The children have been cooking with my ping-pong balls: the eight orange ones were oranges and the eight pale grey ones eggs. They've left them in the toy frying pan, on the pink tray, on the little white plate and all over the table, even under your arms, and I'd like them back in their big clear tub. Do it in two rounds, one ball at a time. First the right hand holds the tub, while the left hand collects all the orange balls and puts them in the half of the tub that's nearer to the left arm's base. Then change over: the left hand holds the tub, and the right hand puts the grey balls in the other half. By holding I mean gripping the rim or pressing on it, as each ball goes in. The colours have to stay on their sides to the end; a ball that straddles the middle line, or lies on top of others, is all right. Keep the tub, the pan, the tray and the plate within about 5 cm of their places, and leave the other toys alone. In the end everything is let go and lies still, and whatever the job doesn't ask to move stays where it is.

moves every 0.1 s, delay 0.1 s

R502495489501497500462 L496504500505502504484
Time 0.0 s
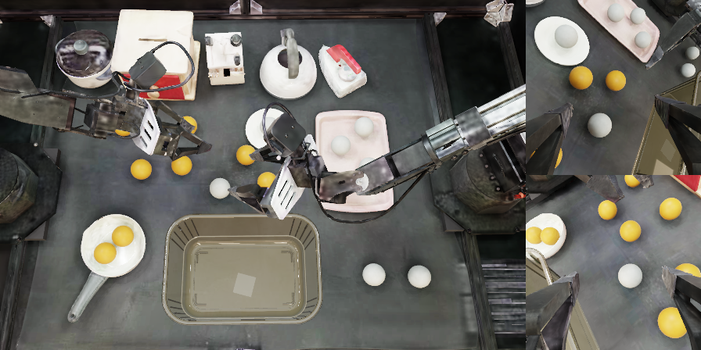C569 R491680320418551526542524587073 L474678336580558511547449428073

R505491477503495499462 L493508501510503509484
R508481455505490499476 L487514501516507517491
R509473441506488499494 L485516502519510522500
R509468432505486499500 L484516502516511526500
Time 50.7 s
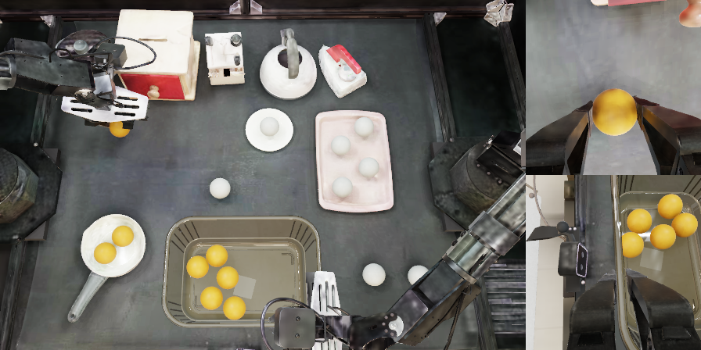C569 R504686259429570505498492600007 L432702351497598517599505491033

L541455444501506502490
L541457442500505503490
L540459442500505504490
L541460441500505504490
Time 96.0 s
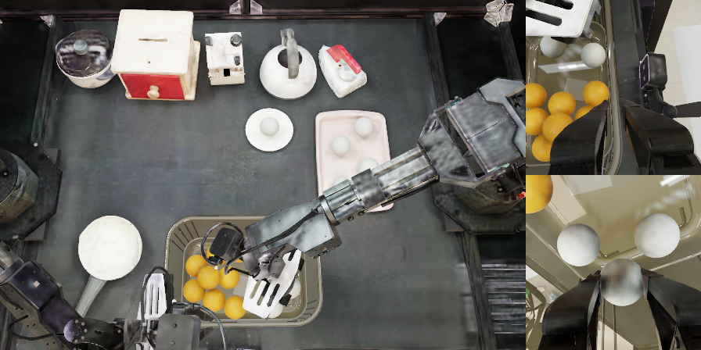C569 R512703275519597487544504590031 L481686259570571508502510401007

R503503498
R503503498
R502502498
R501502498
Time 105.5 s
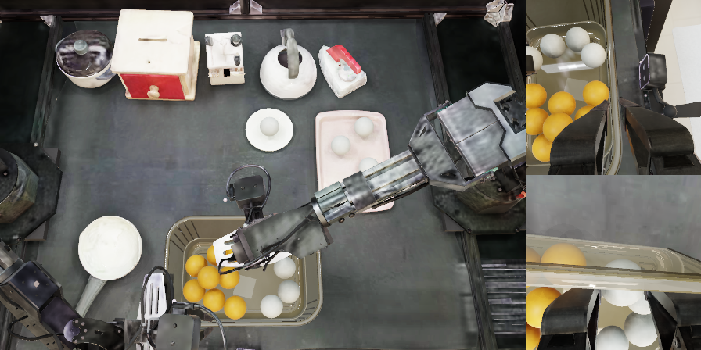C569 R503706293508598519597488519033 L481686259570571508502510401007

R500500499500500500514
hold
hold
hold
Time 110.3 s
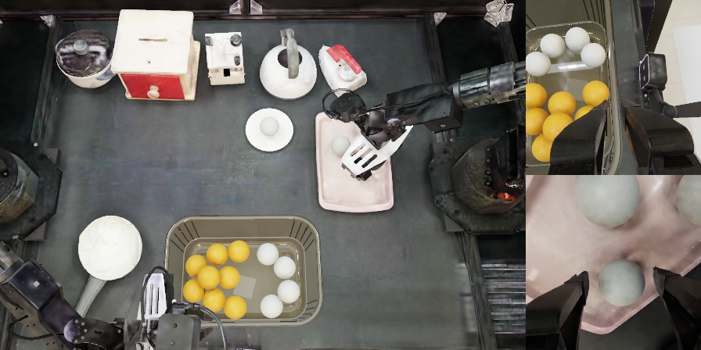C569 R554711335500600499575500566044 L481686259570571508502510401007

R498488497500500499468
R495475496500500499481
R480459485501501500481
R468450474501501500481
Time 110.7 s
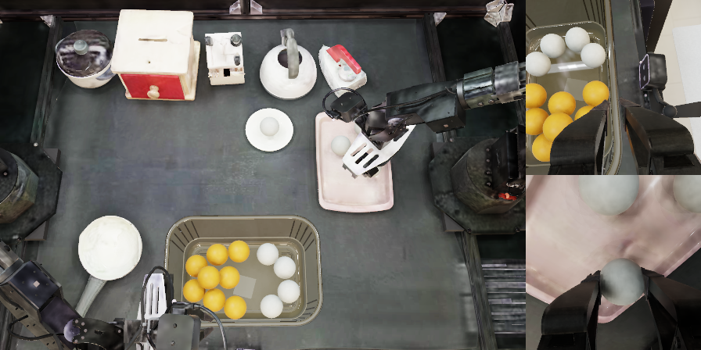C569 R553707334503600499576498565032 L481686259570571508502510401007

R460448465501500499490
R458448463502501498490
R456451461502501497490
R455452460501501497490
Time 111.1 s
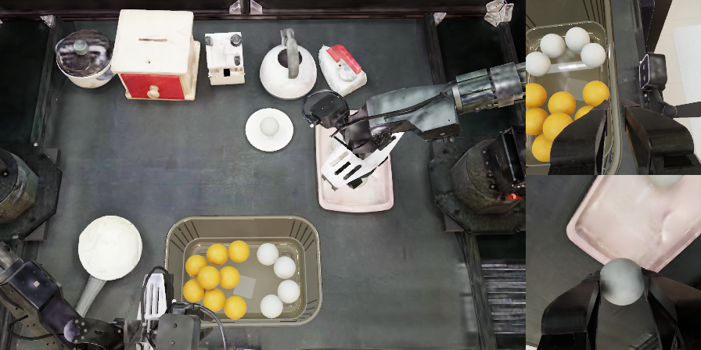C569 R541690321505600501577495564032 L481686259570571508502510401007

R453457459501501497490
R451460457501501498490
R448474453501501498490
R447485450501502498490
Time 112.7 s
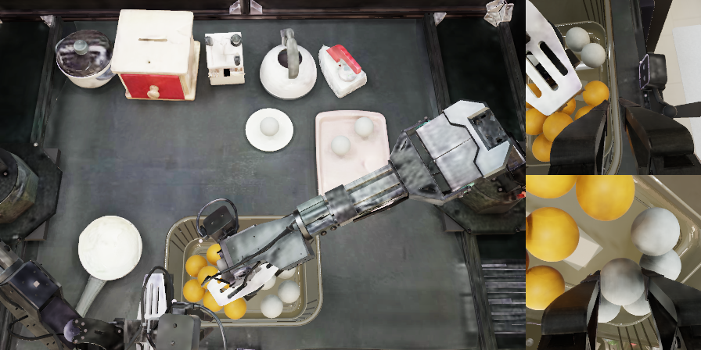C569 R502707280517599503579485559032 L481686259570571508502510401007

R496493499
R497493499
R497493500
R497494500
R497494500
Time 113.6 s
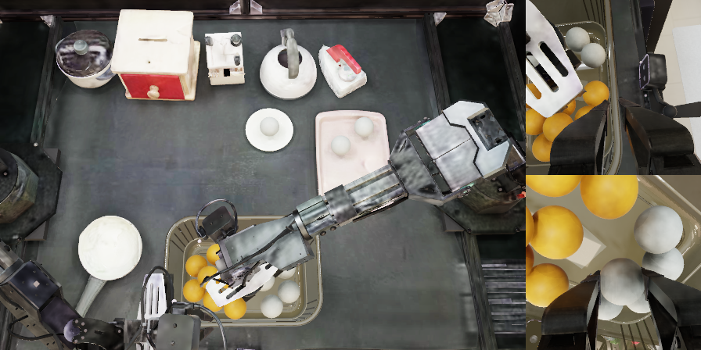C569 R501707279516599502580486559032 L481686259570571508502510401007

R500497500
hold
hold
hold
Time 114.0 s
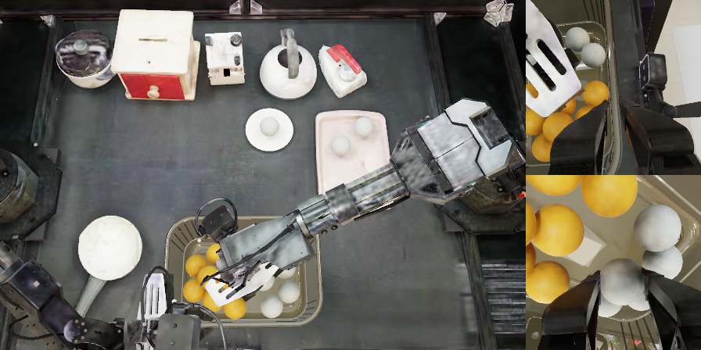C569 R501706279515599502580486559032 L481686259570571508502510401007

hold
hold
R500500500500500500518
R500501500500499500518
R500500500500499500513
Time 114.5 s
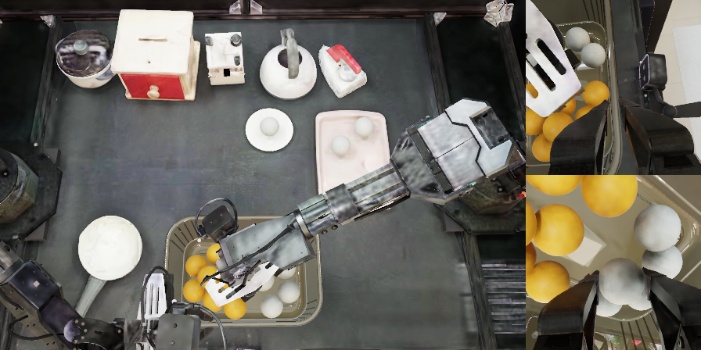C569 R501706279515599502580487559041 L481686259570571508502510401007

hold
hold
hold
hold
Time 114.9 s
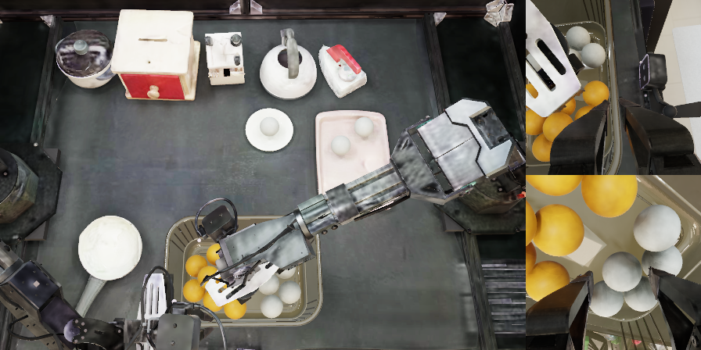C569 R501706280515599502580486559048 L481686259570571508502510401007

R501488501
R502476502500498500500
R505460507501494501500
R508450511501491502500
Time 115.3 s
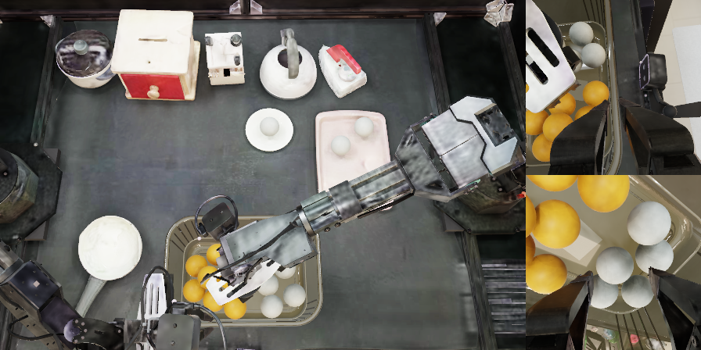C569 R502701280516599503579486560048 L481686259570571508502510401007

R514443522501488502500
R519440531500485502500
R528453547500483502509
R534469557500482502509
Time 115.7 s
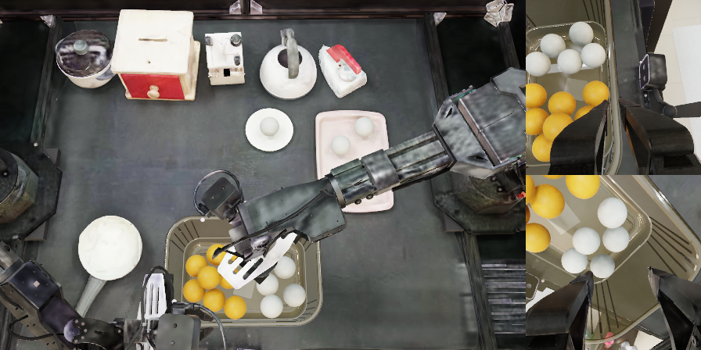C569 R507681288511599505567489573050 L481686259570571508502510401007

R537490562498483503505
R539504565498483502500
R539518564498483502500
R540527562498483501500
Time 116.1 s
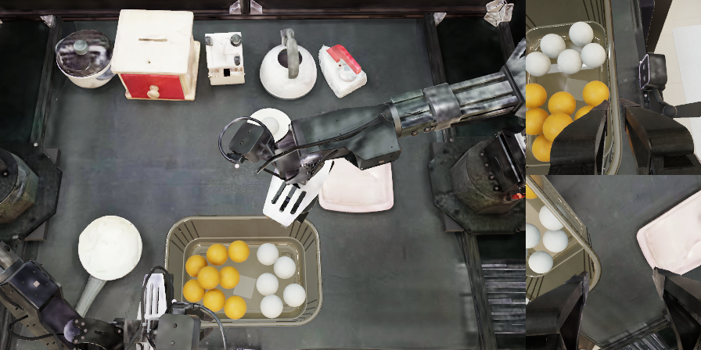C569 R519675311505600504548494587056 L481686259570571508502510401007

R539535559498483501500
R538539557498484501500
R537543555497484500500
R537546553497484500500
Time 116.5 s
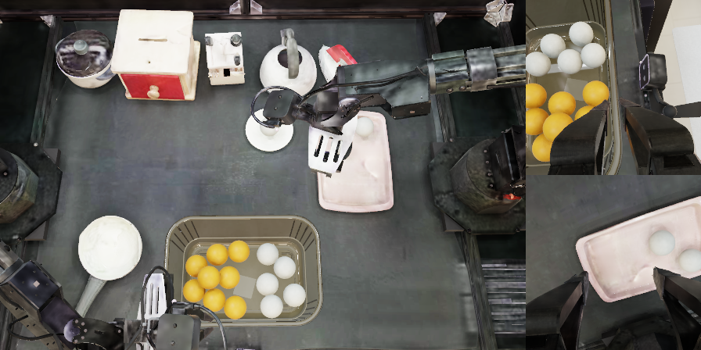C569 R531684333501600503526497596056 L481686259570571508502510401007

R530546540497489499500
R522546527497493499500
R512533511497496498500
R507521503498499497500
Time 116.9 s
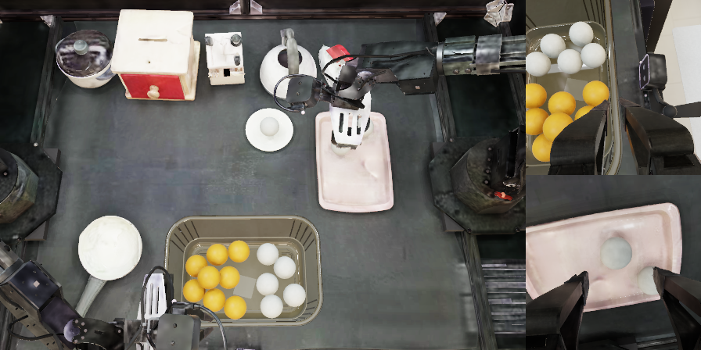C569 R539696348498600502512499599056 L481686259570571508502510401007

R505514498498500497500
R504512496498500497500
R504512497498500496500
R503511497498500497500
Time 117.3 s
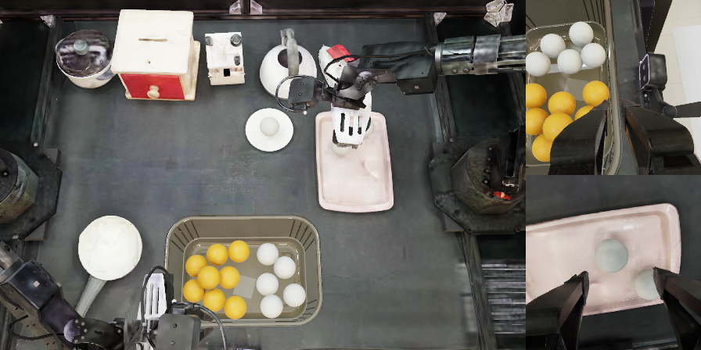C569 R540698349498600501512499599056 L481686259570571508502510401007

R502509497498500497500
R502505498
R501503499
hold
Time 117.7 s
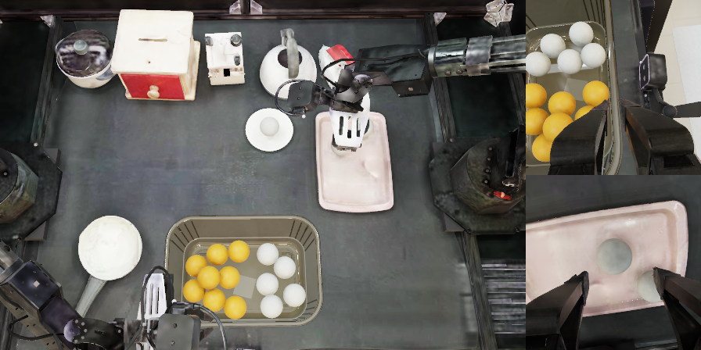C569 R540700348500600500512500599056 L481686259570571508502510401007

hold
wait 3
R500513498
R500525495
R500531495
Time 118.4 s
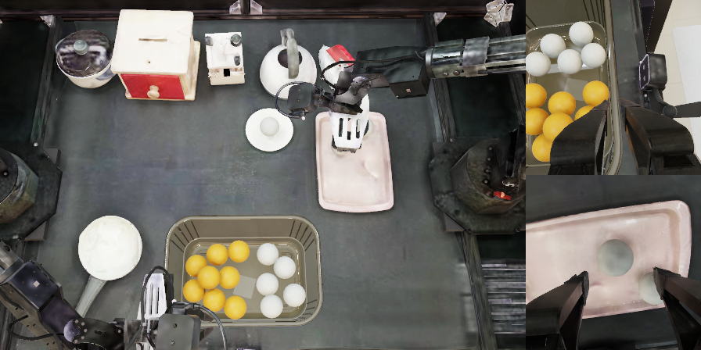C569 R541703348501600500512500599056 L481686259570571508502510401007

R499529497
R499518498
R499508499
R500502499
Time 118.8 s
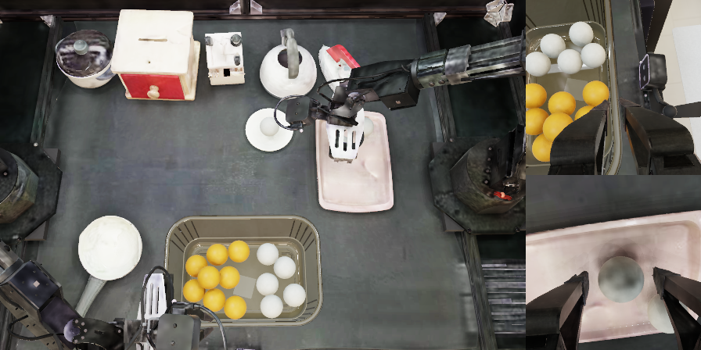C569 R540711347501600500511500599056 L481686259570571508502510401007

hold
hold
hold
R500501499501500501465
R500501499501500501465
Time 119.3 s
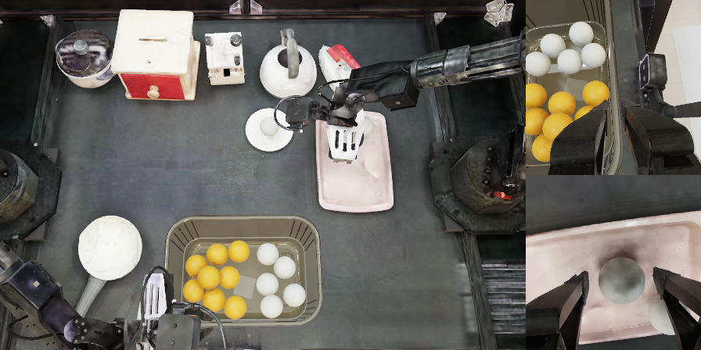C569 R541711347501600500511500599050 L481686259570571508502510401007

R498486495500500500468
R495471492500501500481
R483454477501503501481
R472446463501504501481
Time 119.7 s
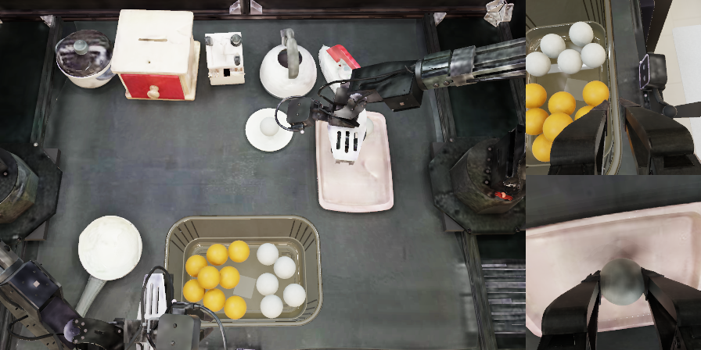C569 R541707345502600500513500599032 L481686259570571508502510401007

R465444452501504501490
R463445448501504501490
R463447447501504501490
R463450445501504500490
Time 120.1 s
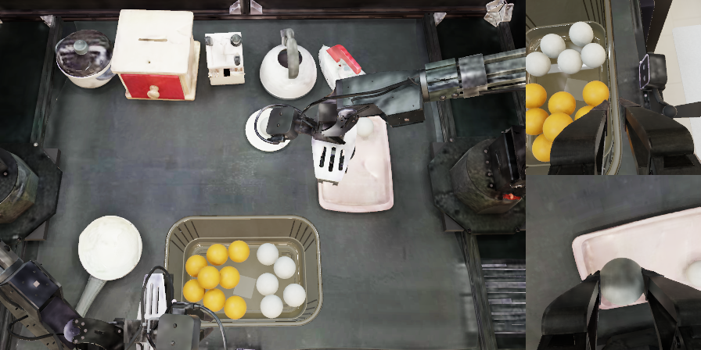C569 R529687325503600500521499598032 L481686259570571508502510401007

R461458442501505500490
R459464439501506500490
R459483436501506501490
R461499434501506501490
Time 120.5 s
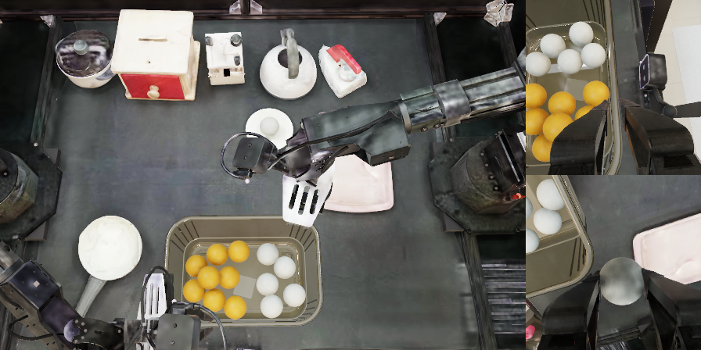C569 R517676302505600501529497596032 L481686259570571508502510401007

R470525440500506502490
R477543447499506502490
R486552462498505503490
R491553472498505504490
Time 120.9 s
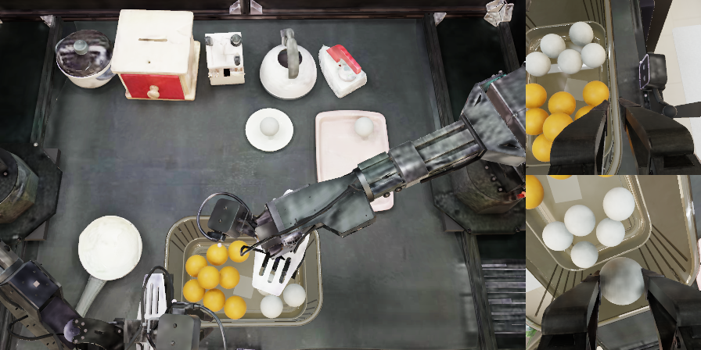C569 R511688284505600501535497594032 L481686259570571508502510401007

R496543484498504503490
R498533492
R499516497
R499505499
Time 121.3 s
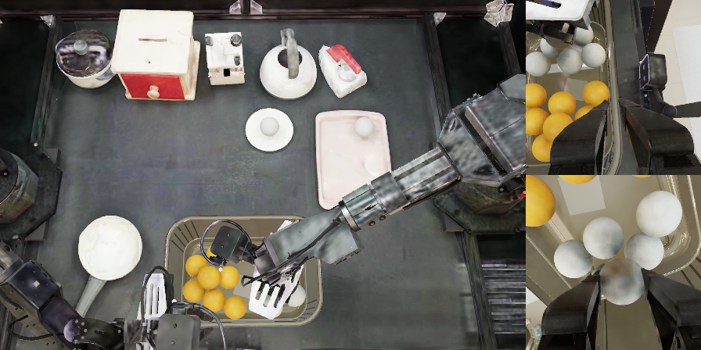C569 R510703279504600499539499592032 L481686259570571508502510401007

R499498499
R499497499
R498496499
R498496500
R499497500
R498496500
R498496500
R499497500
R499497500
R499497500
R499497500
R499497500
R499498500
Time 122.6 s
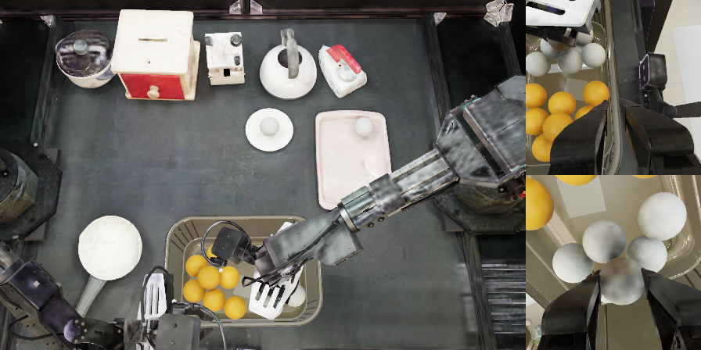C569 R510704279503600499539500592032 L481686259570571508502510401007

hold
hold
hold
R499499500500500500518
R499499500500500500518
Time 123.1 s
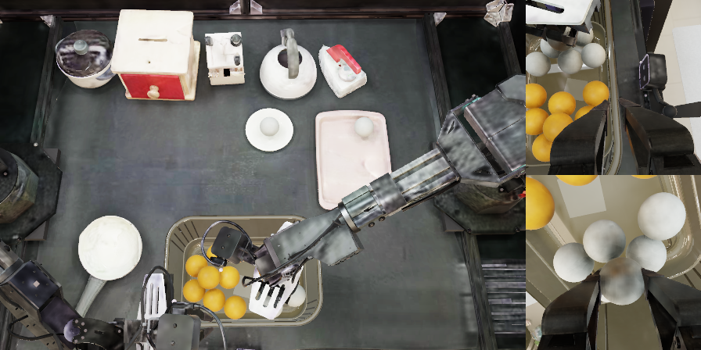C569 R510704279503600499539500592035 L481686259570571508502510401007

R499499500500500500513
hold
hold
hold
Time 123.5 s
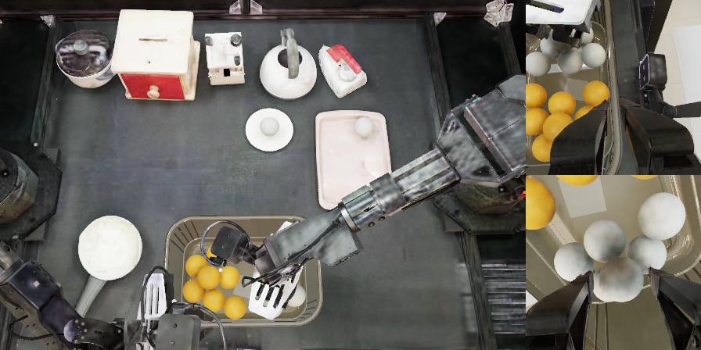C569 R509704278503600499539500592048 L481686259570571508502510401007

hold
R500488501501498500500
R499476502501496500500
R500458507501489500500
R500446512502482499500
R507442525502475499500
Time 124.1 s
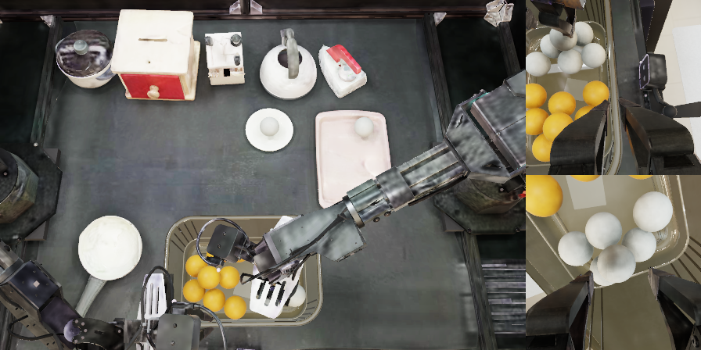C569 R509691280503600501527498596048 L481686259570571508502510401007

R512443537502470500500
R522460552501470501509
R531476560501470501509
R538497563500472499505
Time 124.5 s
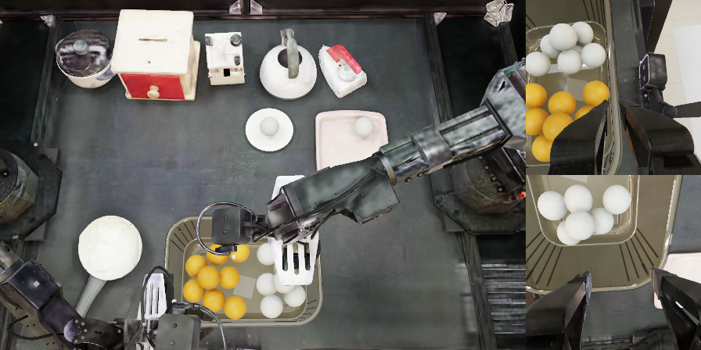C569 R514676292501600503492497600053 L481686259570571508502510401007

R541511563500474498500
R541521561499476498500
R542525559499476498500
R541528559499476498500
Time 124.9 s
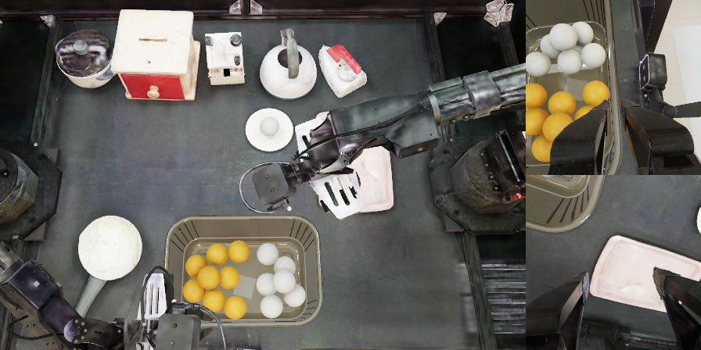C569 R526676315499600503458497590056 L481686259570571508502510401007

R541530558499476498500
R541532557498477498500
R542534556498477497500
R542536555498477497500
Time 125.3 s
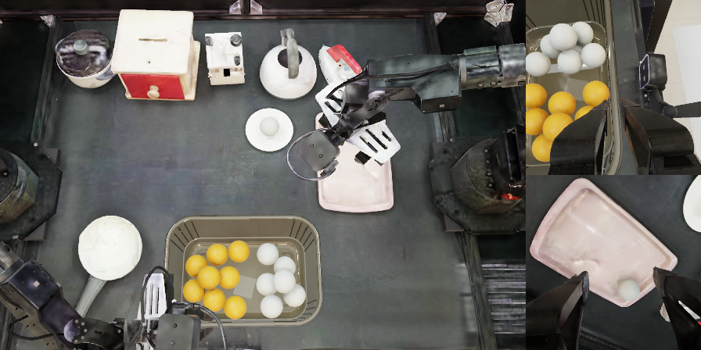C569 R539684337497600503430496571056 L481686259570571508502510401007

R541537554498478497500
R534538541497484497500
R527539529497489496500
R516530512497494496500
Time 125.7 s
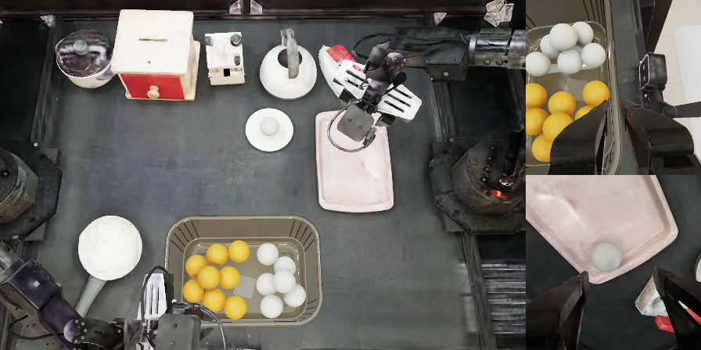C569 R549693356497600503414496550056 L481686259570571508502510401007

R509520502497498497500
R507514497497500497500
R506512496497501496500
R506511496497501496500
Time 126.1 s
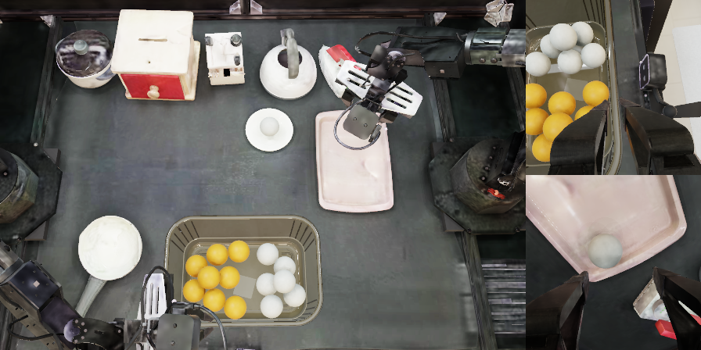C569 R551697359497600503412496547056 L481686259570571508502510401007

R506511496497501496500
R505508497498501497500
R503505498
R502502499
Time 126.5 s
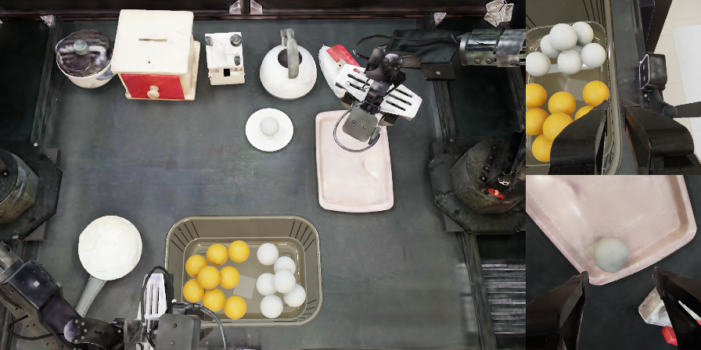C569 R552699358500600501412499547056 L481686259570571508502510401007

hold
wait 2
R503514498
R506527496
R504531497
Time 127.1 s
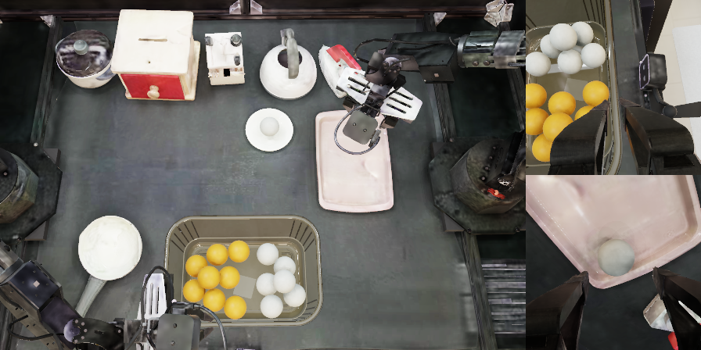C569 R553702357501600500412500547056 L481686259570571508502510401007

R502530499
R500519499
R499508500
hold
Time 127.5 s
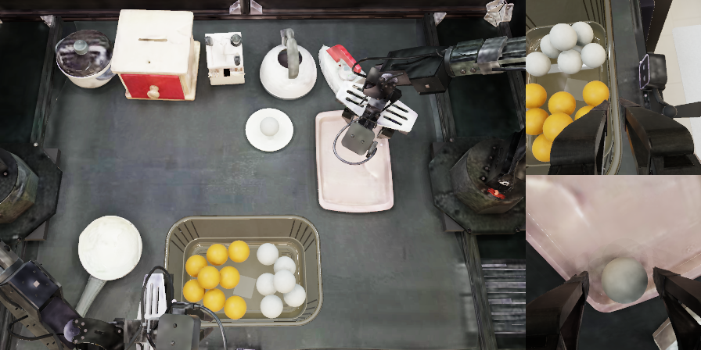C569 R554711357500600500412500548056 L481686259570571508502510401007

hold
hold
hold
R500500500500499500466
R500500500499500500466
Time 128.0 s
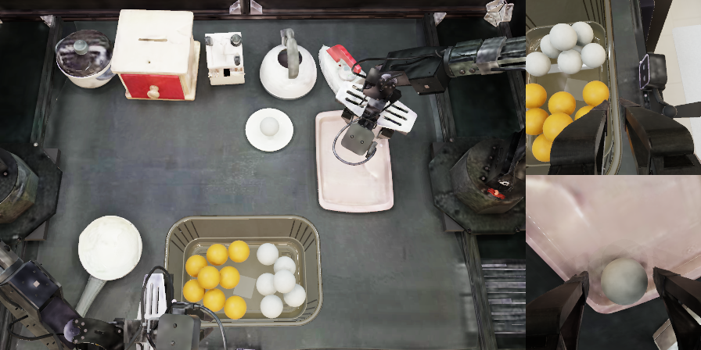C569 R554711357500600500412500548050 L481686259570571508502510401007

R497487497500499500468
R495475493500499499481
R481461478502498499481
R468454464503497498481
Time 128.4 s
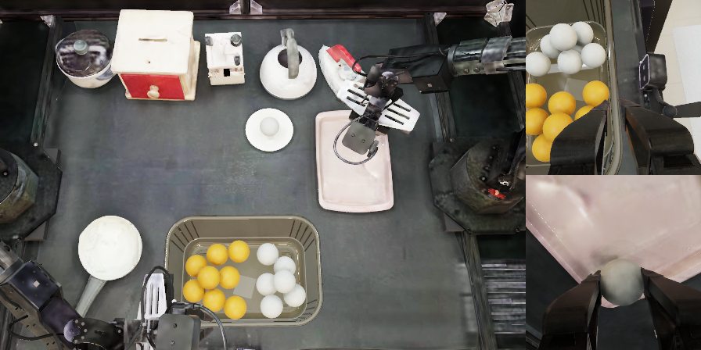C569 R554707355502600500413502549031 L481686259570571508502510401007

R459454453504495497490
R458455449504494497490
R457458448504494497490
R456460448504495497490
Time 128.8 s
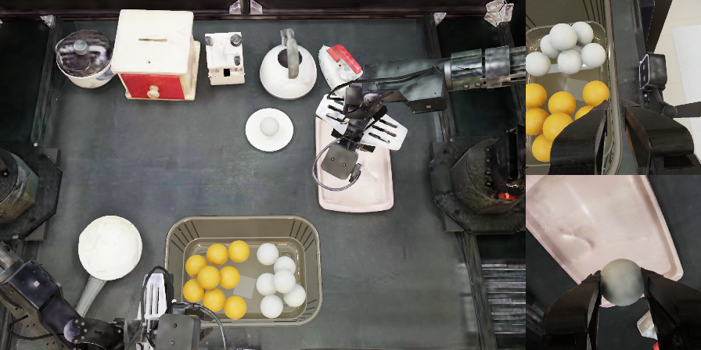C569 R542692339507600504411504546031 L481686259570571508502510401007

R455462446504496496490
R454463445504496496490
R454466443504495497490
R455468442503496497490
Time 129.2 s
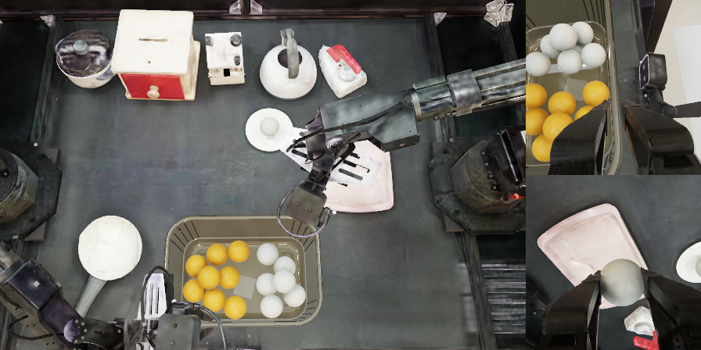C569 R528681319513599510410508542031 L481686259570571508502510401007

R456481442504496497490
R457491441504496497490
R467516452503496497490
R477536464503496497490
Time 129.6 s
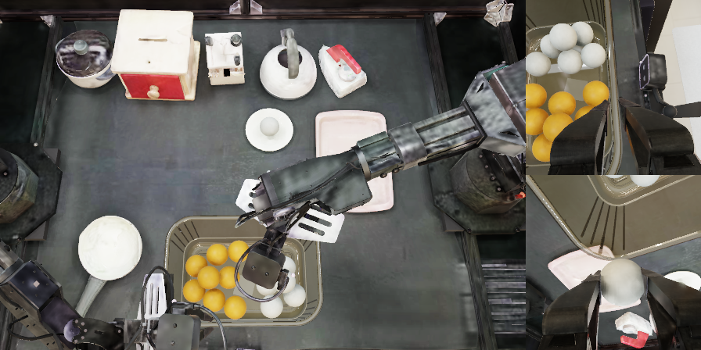C569 R514678299519597516409512539031 L481686259570571508502510401007

R488547482503497499490
R495548493502498500490
R500538498
R501529500
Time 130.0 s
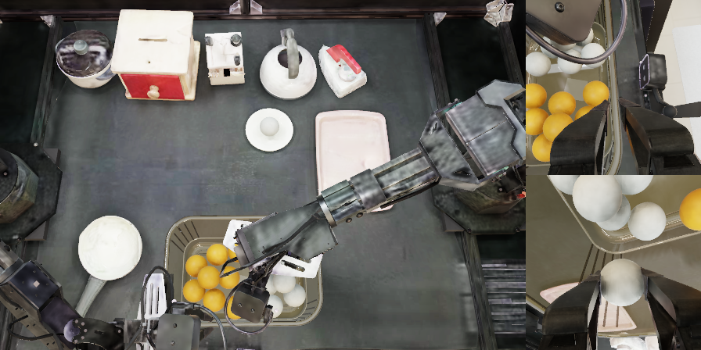C569 R511696293523595520408514537031 L481686259570571508502510401007

R500513500
R499501499
R499496499
R498494499
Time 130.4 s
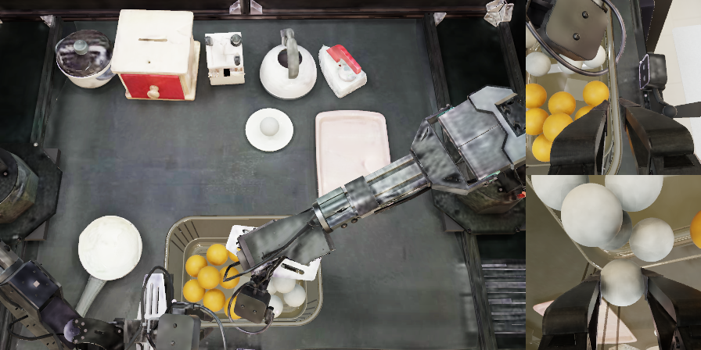C569 R511703293523595520408514537031 L481686259570571508502510401007

R498494499
R498494499
R498494499
R499494499
R499494499
R499494499
R499496499
R499498499
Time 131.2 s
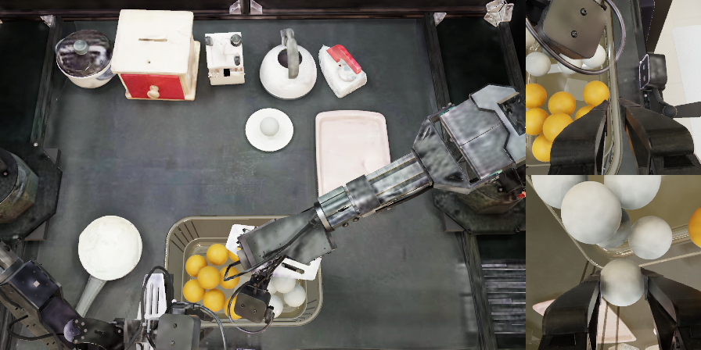C569 R511702293522596520408513537031 L481686259570571508502510401007

hold
hold
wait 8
R500501500500499500519
R501501500500499500519
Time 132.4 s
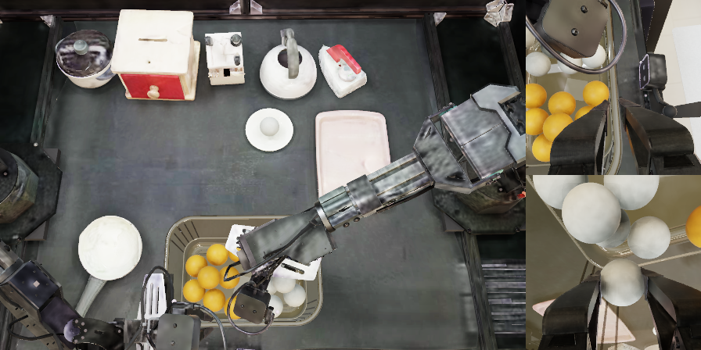C569 R511701293521596520408513536034 L481686259570571508502510401007

R501501500500500499514
hold
hold
hold
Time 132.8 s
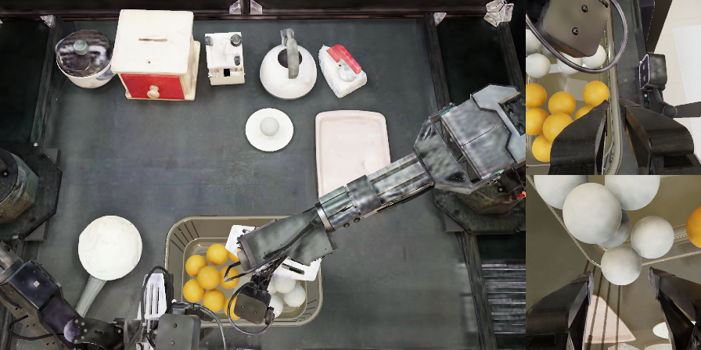C569 R511701293521596520408513536048 L481686259570571508502510401007

hold
R499487499
R498472497500501501500
R497452497501503504500
R495437497501506506500
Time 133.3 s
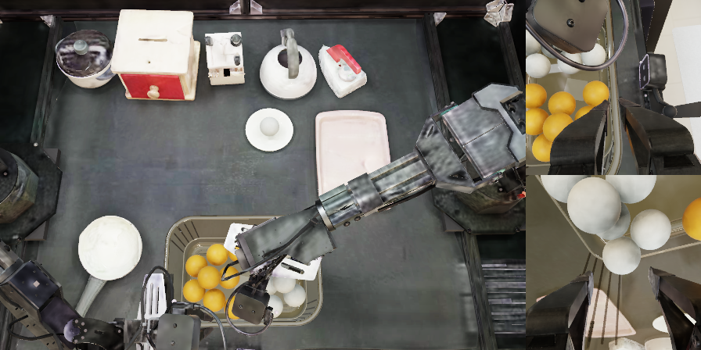C569 R510696293521596520408513537048 L481686259570571508502510401007

R494442516501510507500
R494453535501513506500
R493476560500517504500
R493494576499519503500
